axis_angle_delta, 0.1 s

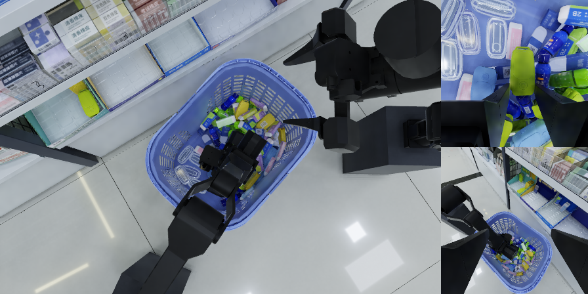R 197 -86 581, 43 63 -65, 83 -55 1, 86. L 207 19 57, 28 1 -96, 51 -85 14, 31. Camera 121 85 1058, 13 -8 -99, -53 -85 0

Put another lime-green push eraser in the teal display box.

right rotation: 0.96 -0.20 -0.19 0.1
left position: -0.5 0.0 3.3; rotation: 0.24 -0.80 0.55 0.4; gripper: 2.6
